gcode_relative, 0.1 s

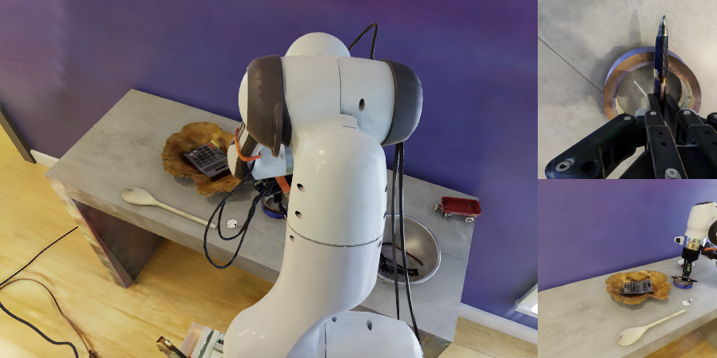R 474 230 44, -1 0 -100, -66 75 1, 11. Camera -188 -1 988, 59 22 -78, 35 -94 -1

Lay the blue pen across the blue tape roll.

G91 G1 X0.0 Y0.0 Z0.0 A0.0 B0.0 C0.0 S0.0
